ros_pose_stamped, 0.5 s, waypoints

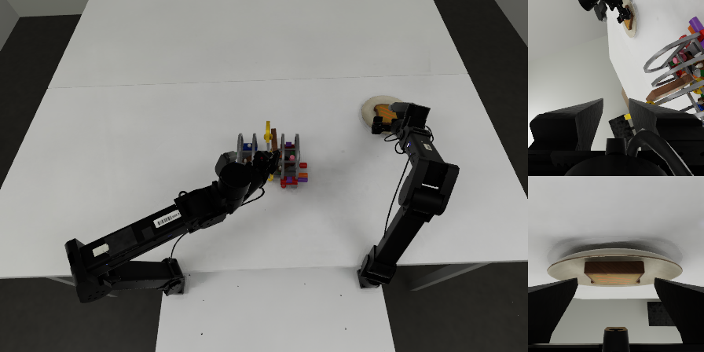R 513 -450 39, 76 -8 -64, 10 99 1, 88. L 239 -16 268, 76 -60 -26, -1 38 -92, 32. Camera -170 9 908, 49 0 -87, -3 -100 -2
right_pose: {position: {x: 0.5134, y: -0.4502, z: 0.0390}, orientation: {x: 0.048, y: 0.905, z: -0.019, w: 0.423}}
right_gripper: {position: 0.0876}
left_pose: {position: {x: 0.2392, y: -0.0157, z: 0.2677}, orientation: {x: -0.233, y: 0.757, z: -0.503, w: 0.345}}
left_gripper: {position: 0.0321}

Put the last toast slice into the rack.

right_pose: {position: {x: 0.5376, y: -0.4523, z: 0.0187}, orientation: {x: 0.043, y: 0.904, z: -0.019, w: 0.425}}
right_gripper: {position: 0.0878}
left_pose: {position: {x: 0.2393, y: -0.0156, z: 0.2678}, orientation: {x: -0.233, y: 0.757, z: -0.503, w: 0.344}}
left_gripper: {position: 0.0326}
